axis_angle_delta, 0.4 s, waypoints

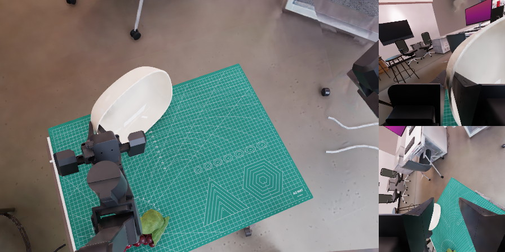R 348 -254 384, 78 -1 -63, -56 -48 -68, 39. L 540 193 180, 99 5 -11, 2 -97 -25, 4. Camera 205 97 813, 37 -15 -92, -37 -93 0

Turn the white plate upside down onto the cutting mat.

right position: 10.5 8.2 -1.9; rotation: 0.83 -0.47 0.29 11.2; gripper: 4.2
left position: 0.0 0.0 0.0; gripper: 0.0
